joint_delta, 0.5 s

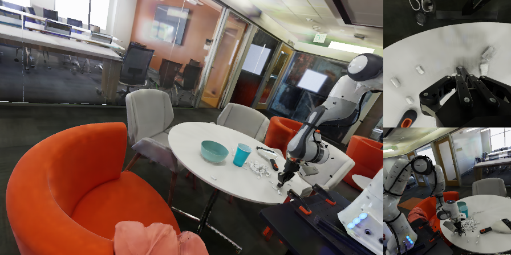R joints -24 43 2 -143 7 188 -31, 370 -157 13, 0 0 -100, 0 100 0, 9. Camera -75 892 558, 75 -56 -37, -48 -83 30

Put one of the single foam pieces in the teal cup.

R505493497496502494502491
